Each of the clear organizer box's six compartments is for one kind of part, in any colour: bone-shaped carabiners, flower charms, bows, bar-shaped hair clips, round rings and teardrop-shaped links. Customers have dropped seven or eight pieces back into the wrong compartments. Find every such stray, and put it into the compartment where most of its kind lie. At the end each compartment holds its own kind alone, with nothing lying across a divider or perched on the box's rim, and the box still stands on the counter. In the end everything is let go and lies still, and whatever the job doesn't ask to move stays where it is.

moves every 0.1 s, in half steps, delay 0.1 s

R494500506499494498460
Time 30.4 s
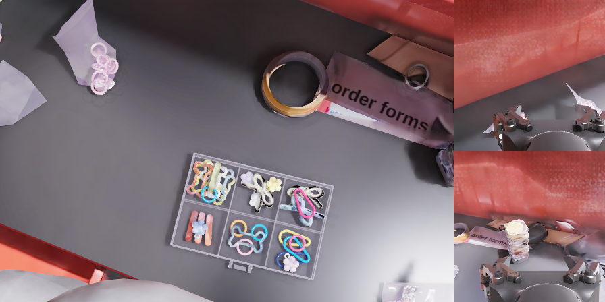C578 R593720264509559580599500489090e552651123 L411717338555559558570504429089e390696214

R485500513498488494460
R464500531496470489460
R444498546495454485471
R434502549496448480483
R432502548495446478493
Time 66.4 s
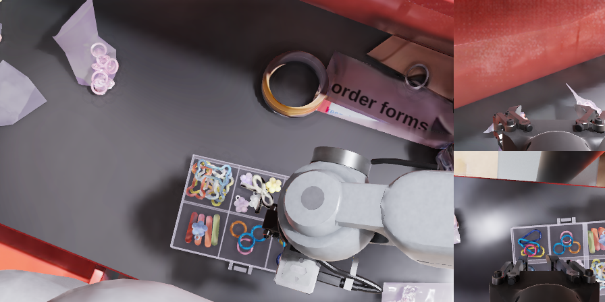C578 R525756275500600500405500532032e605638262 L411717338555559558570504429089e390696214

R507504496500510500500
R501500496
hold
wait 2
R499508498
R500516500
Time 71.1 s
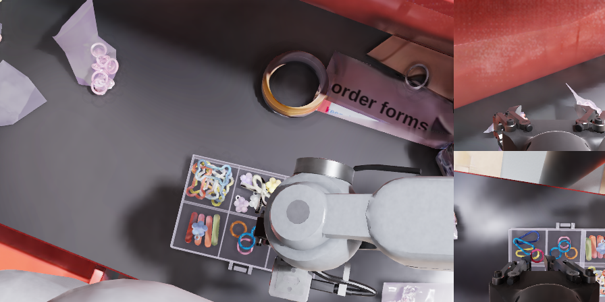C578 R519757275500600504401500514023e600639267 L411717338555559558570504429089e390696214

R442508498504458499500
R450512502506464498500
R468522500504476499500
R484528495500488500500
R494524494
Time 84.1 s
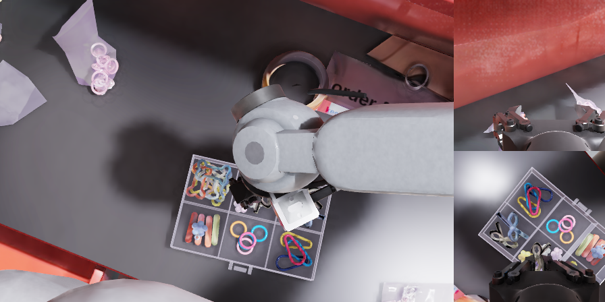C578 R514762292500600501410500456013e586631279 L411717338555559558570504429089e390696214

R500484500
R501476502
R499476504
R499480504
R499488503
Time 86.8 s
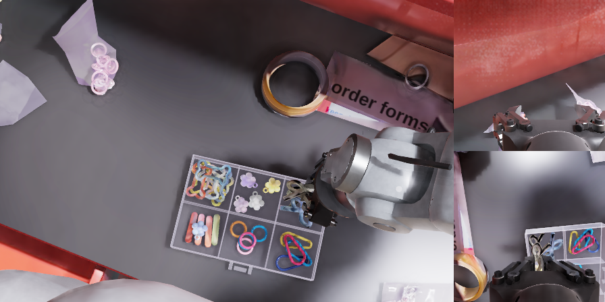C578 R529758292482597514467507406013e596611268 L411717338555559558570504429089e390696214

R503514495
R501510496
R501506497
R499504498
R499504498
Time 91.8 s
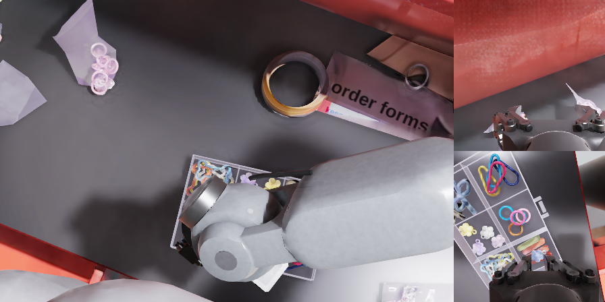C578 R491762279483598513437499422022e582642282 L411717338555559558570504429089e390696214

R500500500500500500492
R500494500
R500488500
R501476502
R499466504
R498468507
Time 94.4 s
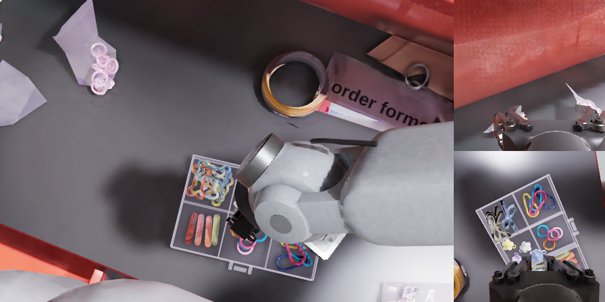C578 R511756287488599509438500422022e590624276 L411717338555559558570504429089e390696214

R527534510e485492511
R510530499e476490516
R511518503
R505508503
R503504501
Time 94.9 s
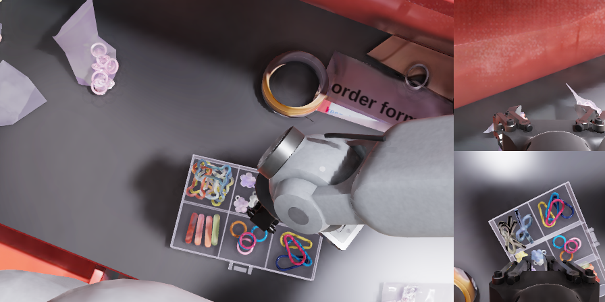C578 R515761289489599509437500423022e589622277 L411717338555559558570504429089e390696214

hold
hold
R500502500500500500517
R500502500500500500517
R500502500500500500512
hold
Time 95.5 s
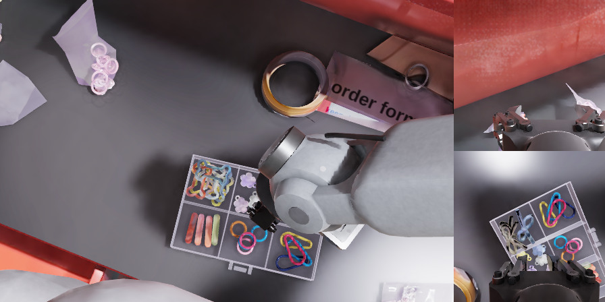C578 R515761289489599510437501423036e589622277 L411717338555559558570504429089e390696214

hold
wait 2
R497468499501498502500
R494436500501496502500
R483432506505490509500
R473444507509484514500e504444482
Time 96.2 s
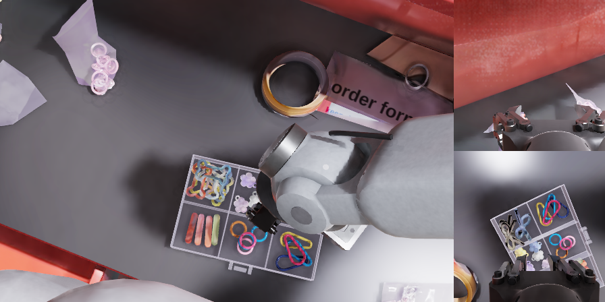C578 R514754288487599509439499421037e590618275 L411717338555559558570504429089e390696214

R466458501512480517500e503454484
R465464501514476516500
R468472494510478518500
R472478499510478518500
R485488499507484515500
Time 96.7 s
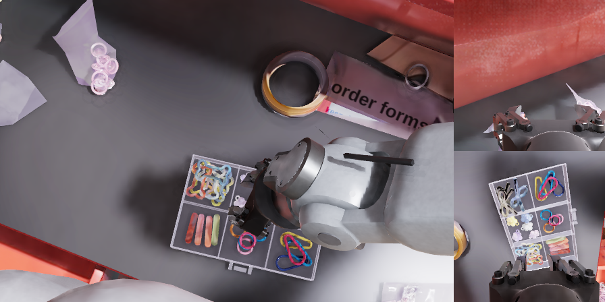C578 R503745288466593514459499409037e593610271 L411717338555559558570504429089e390696214

R496492499505490509500
R503496501
R503498503
hold
hold
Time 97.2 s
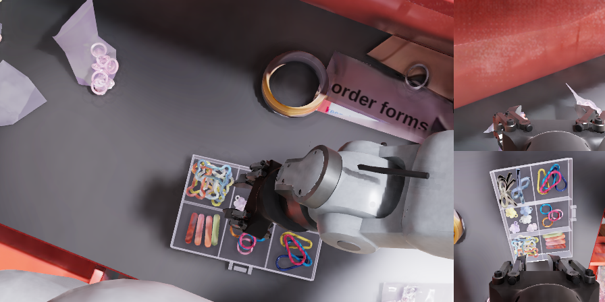C578 R502744287462591515463499407037e595610269 L411717338555559558570504429089e390696214

hold
hold
hold
hold
hold
hold
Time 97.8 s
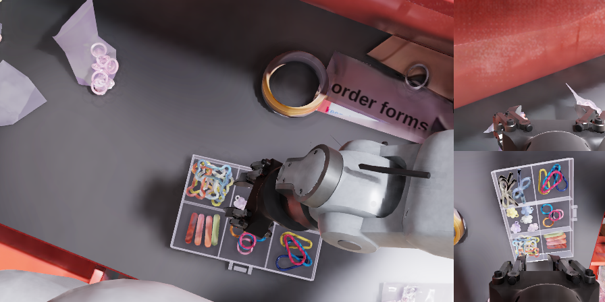C578 R503744288462591515463500407037e595609269 L411717338555559558570504429089e390696214

hold
hold
hold
hold
hold
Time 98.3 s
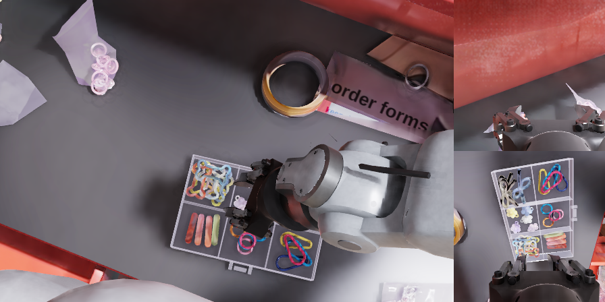C578 R503744288462591515463500407037e595609269 L411717338555559558570504429089e390696214

hold
hold
hold
hold
hold
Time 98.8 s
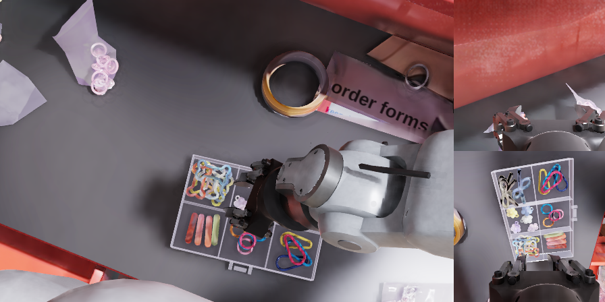C578 R503744288462591515463500407037e595609269 L411717338555559558570504429089e390696214

done
